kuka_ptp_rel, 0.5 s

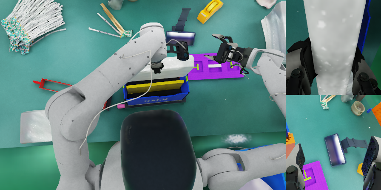R joints -118 18 112 -93 -37 -40 -23, 494 -285 343, 49 78 -38, 85 -34 40, 84. L joints 123 95 -139 -71 -51 -38 -65, 410 -58 376, 0 -12 -99, -100 -4 0, 46. Camera 147 17 1279, 16 -1 -99, -6 -100 0

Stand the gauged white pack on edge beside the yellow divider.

R: GRIP(83.8)
L: PTP_REL {A1 2.85, A2 0.48, A3 2.10, A4 -4.10, A5 5.70, A6 2.57, A7 7.68}
L: GRIP(25.3)
